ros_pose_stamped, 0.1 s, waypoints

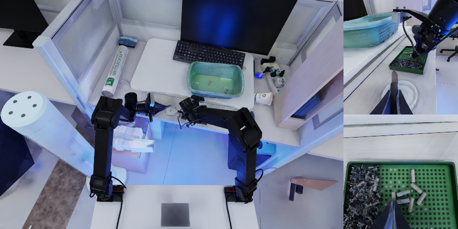R 407 -111 -37, 56 -15 -82, -27 -96 -1, 4. L 435 56 -9, 14 -99 -10, -99 -13 -7, 11. Camera -134 29 873, 51 -2 -86, 0 -100 2
right_pose: {position: {x: 0.4073, y: -0.1108, z: -0.0367}, orientation: {x: 0.944, y: -0.131, z: 0.300, w: 0.037}}
right_gripper: {position: 0.0035}
left_pose: {position: {x: 0.4350, y: 0.0563, z: -0.0088}, orientation: {x: 0.542, y: -0.504, z: 0.523, w: 0.423}}
left_gripper: {position: 0.0106}

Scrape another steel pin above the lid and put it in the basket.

right_pose: {position: {x: 0.4072, y: -0.1088, z: -0.0367}, orientation: {x: 0.946, y: -0.132, z: 0.295, w: 0.033}}
right_gripper: {position: 0.0000}
left_pose: {position: {x: 0.4342, y: 0.0559, z: -0.0082}, orientation: {x: 0.544, y: -0.502, z: 0.522, w: 0.423}}
left_gripper: {position: 0.0000}
